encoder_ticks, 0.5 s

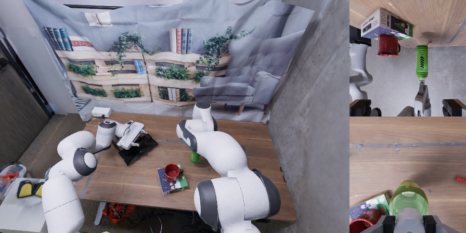R joints 11 13 -3 -112 0 124 53, 593 -164 280, -1 -1 -100, 0 -100 1, 30. L joints 32 64 -30 -71 -46 78 -8, 635 181 199, -35 -94 -1, 94 -35 -1, 76. Camera -40 -69 1144, 68 4 -73, 8 -100 1
2176,2199,2015,774,2049,3463,2655,30,2412,2778,1706,1241,1529,2931,1959,76

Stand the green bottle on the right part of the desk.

2136,2183,1994,735,2058,3489,2589,0,2412,2778,1706,1241,1529,2931,1959,78
